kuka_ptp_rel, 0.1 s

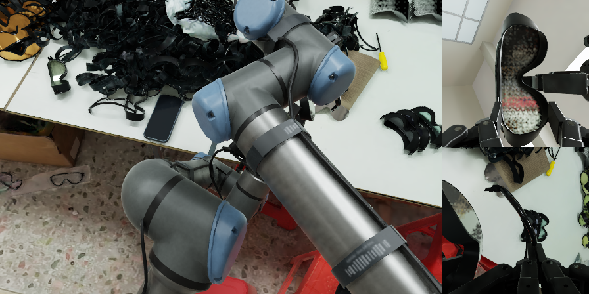R joints -53 -99 -83 -92 51 2, 615 -225 370, 34 -54 -77, 45 -63 64, 3. L joints -119 -150 -87 97 86 -108, 552 -183 307, 62 -43 65, -38 55 74, 49. Camera 74 -30 997, 48 2 -88, 6 -100 1

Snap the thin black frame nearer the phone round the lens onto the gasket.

R: PTP_REL {A1 0.16, A2 -0.12, A3 0.33, A4 -0.59, A5 0.06, A6 0.51}
R: GRIP(0.0)
L: PTP_REL {A1 -0.23, A2 -0.16, A3 0.49, A4 -0.31, A5 0.09, A6 0.17}
L: GRIP(9.8)
